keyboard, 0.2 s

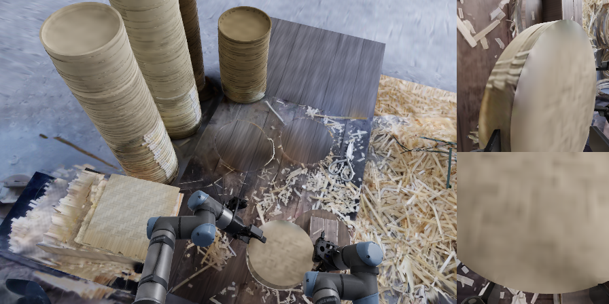R 316 1360 347, -39 91 13, 32 0 95, 88. L 111 1322 421, 72 65 -27, 61 -76 -22, 88. Camera 1502, 0 85 53, 100 0 0

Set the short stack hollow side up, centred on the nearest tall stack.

R> d1 w1 L> d1 w1
